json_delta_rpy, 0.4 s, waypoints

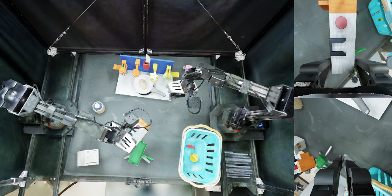R 72 -132 212, -29 39 -88, 22 -86 -45, 0. L -129 52 185, -2 -39 -92, -62 -72 32, 40. Camera -192 -20 1043, 30 0 -95, 3 -100 1

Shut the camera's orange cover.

{"right": {"position": {"x": -1.7, "y": 3.3, "z": 1.1}, "rotation": {"roll": 0.4, "pitch": 1.2, "yaw": -0.9}}, "left": {"position": {"x": -58.6, "y": -11.9, "z": -16.2}, "rotation": {"roll": 4.5, "pitch": -0.3, "yaw": 14.5}, "grip": 0.00}}
